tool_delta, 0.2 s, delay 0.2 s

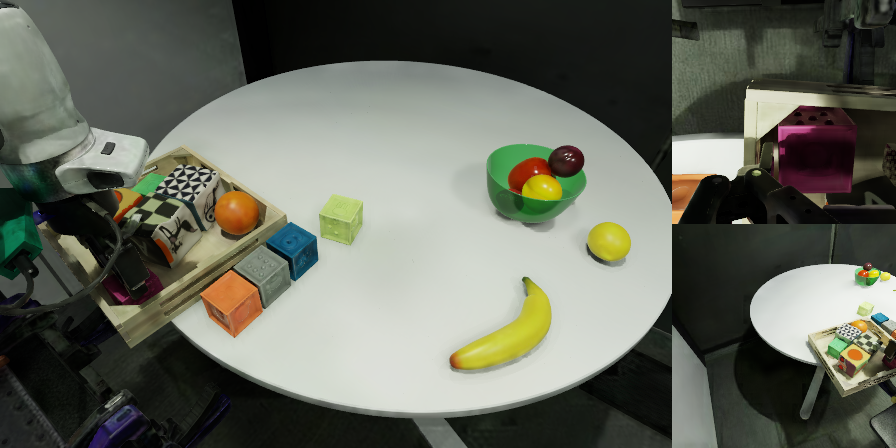R -296 432 361, -1 100 1, -76 -1 65, 80. Camera 492, -2 69 73, 100 3 0

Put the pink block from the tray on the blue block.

R498499505501501499448
